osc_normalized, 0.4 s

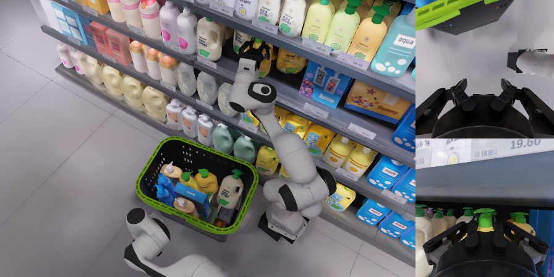R 424 -532 993, 37 -90 23, -93 -37 6, 31. L 322 304 444, -5 2 -100, -100 3 5, 85. Camera -166 485 1991, 36 -42 -83, -76 -65 0

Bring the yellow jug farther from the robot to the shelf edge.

[-0.001, 0.001, -0.053, 0.002, 0.001, -0.002, 0.61, 0.000, 0.000, 0.000, 0.000, 0.000, 0.000, -1.00]
